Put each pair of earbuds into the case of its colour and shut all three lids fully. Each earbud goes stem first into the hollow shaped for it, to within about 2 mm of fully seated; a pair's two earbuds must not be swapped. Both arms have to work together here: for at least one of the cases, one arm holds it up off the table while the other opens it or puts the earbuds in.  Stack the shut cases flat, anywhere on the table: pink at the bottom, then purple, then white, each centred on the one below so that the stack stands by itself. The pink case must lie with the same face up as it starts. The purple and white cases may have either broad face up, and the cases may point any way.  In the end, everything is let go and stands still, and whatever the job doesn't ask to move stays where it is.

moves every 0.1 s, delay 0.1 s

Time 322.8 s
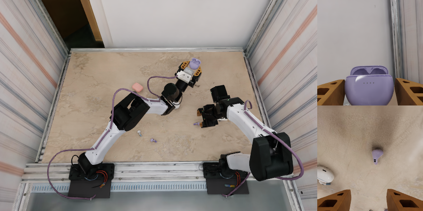C561 R551719347465592517517524404036 L544680402553463576583506445049

R501504501 L500513504
R501504500 L501513503
R501504500 L500512503
R500502501 L500507502
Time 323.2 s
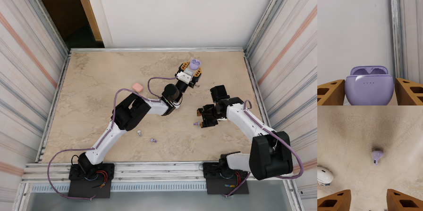C561 R551720347465592516518523404036 L545682403553463576583506445049

hold
L499495500
L499496499
hold
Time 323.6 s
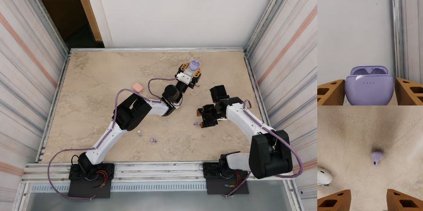C561 R551720347465592516519523405036 L545683403552462577584505446049

hold
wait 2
R501503501498501499500
R502507502496502499500
R504514504491503498500
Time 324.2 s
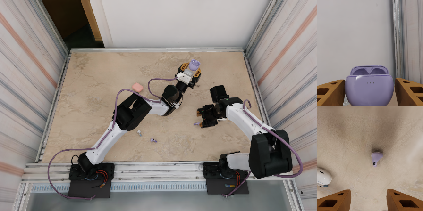C561 R551721347465593514519522404036 L544683403552462577584505446049

R505517506489505498500
R504517508489505498500
R504513511492505499500
R504509512494505499500
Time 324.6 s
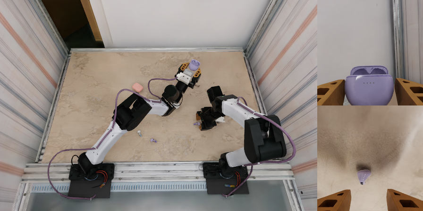C561 R552729345468595502518508402036 L544683403552462577584505446049

R504508510494504499500
R503505509495504499500
R502503508496504499500
R502500507498503500500
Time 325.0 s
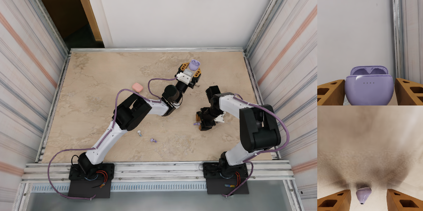C561 R553733346470595495517500401036 L544683403552462577584505446049

R502499507499503500500
R502498507499503500500
R502498506499503500500
R502498506499503500500
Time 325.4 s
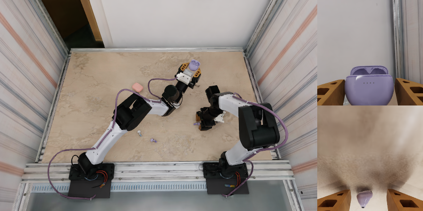C561 R553734347470595494517499401036 L544683403552462577584505446049

R502498506499503500500
R502498506499503500500
R502498504
R501498501
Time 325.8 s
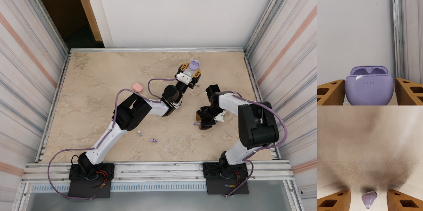C561 R553734348469595494516499401036 L544684403552463577584505446049

hold
hold
hold
R500499498
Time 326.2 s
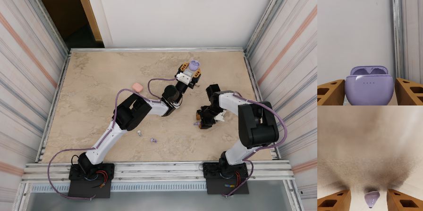C561 R553734349469595495514499401036 L544684403552463577584505446049

R500499498
R500500498
R500500497
R500500497
R500500497
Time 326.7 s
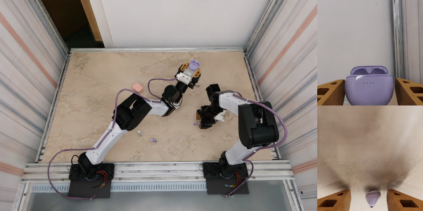C561 R553733349469595495514499401036 L544684403552463577584505446049

hold
hold
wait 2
R500500500501500500495
R500500500501500500495
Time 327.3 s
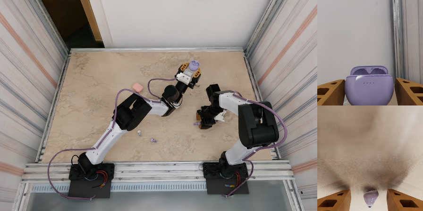C561 R553733348470595494514498401035 L544684403552463577584505446049

R500500500500500500493
R500500499500500500493
R500500500501500500493
R500500500500500500493
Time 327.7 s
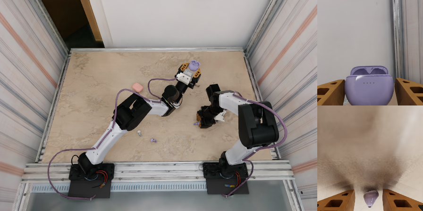C561 R553733348470595494514498401026 L544684403552463577584505446049

R500500500500500500493
R500500500500500500493
R500500500500500500493
R500500500500500500493
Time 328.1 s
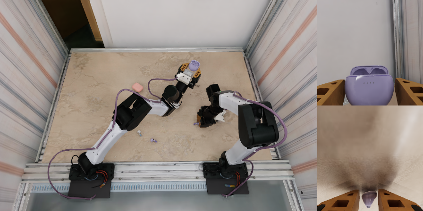C561 R553733348470595494514498401016 L544684403552463577584505446049

R500500500500500500494
R500500500500500500495
R500500500500500500495
R500500499500500500506
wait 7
R500496500502500500500
R500493500504500500500
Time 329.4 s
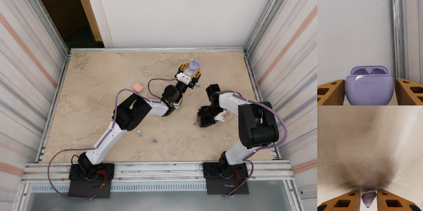C561 R553733348470595494514498401015 L544684403552463577584505446049

R499487501507500501500
R499483502509500502500
R503469506514499500500
R506457509518498498500
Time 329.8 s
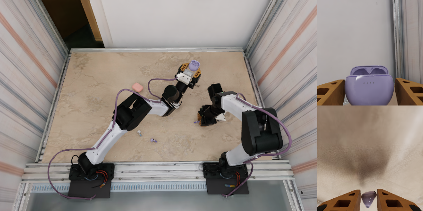C561 R553728349469595502513507401015 L544684403552463577584505446049

R515446514517495491500
R523441518514493484500 L501500500
R530435526511490478500 L505501496501499501490
R534432528509489474500 L508503491502498503490
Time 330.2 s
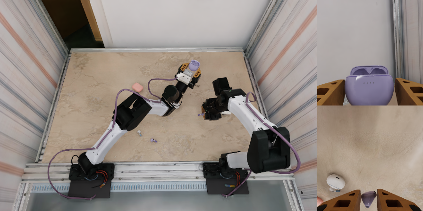C561 R557712354475595518517523404015 L544684403552463577584505446049

R540432523504488471500 L518507478505494507490
R544435518499488468500 L528512465508491512490
R545447514493488467500 L538518449510490516490
R545454512490488467500 L542525440511489518490
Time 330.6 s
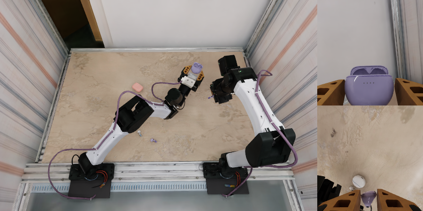C561 R566687364497596528531527409015 L549684397551464578586512450049

R532470514493491476500 L538530442510490517490
R520481518496494485500 L533536448509491516490
R508492517500497494500 L524537465506494512490
R501495519503498499500 L517533477503497507490
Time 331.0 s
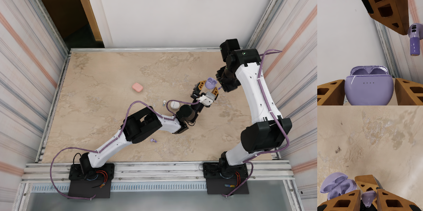C561 R573677369514596525540517410015 L563687376554464576584530455049

R501503516501499499500 L510526489501499503490
R501508515499498499500 L507521495500501500490
R501519514495498498500 L505520499
R501528512492498498500 L505520499
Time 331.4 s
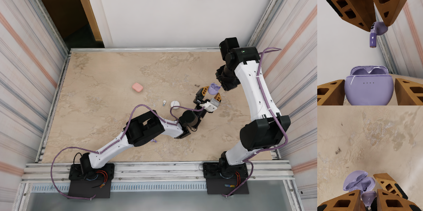C561 R573677370514596523541516410015 L565689372554465577583534457049

R501528510491498498500 L505520499
R502527508492498498500 L505521499
R502518508495498498500 L505521499
R502512508497498499500 L504521499
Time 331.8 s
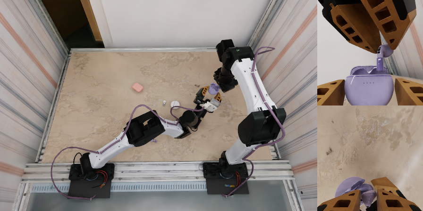C561 R573683370516598516541508409015 L565690372554464577584533457049

R502509509 L503516498
R502509509 L502508498
R501509509 L501499498
R501508509 L501496498
